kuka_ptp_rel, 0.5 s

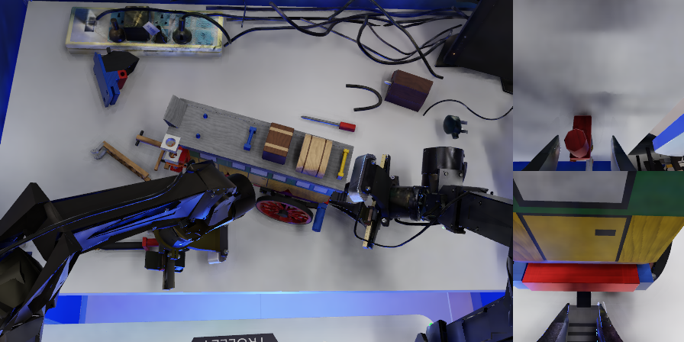R joints -6 94 33 -5 -59 -66, 279 -187 42, 27 83 -49, 95 -31 0, 22. L joints -53 113 74 -72 -19 35, 205 128 34, 1 47 -88, -100 2 0, 41. Camera -4 10 856, 38 -7 -92, -4 -100 6

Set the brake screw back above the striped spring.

R: GRIP(0.0)
L: PTP_REL {A1 0.73, A2 0.25, A3 -2.42, A4 2.95, A5 -0.22, A6 0.69}
L: GRIP(39.9)
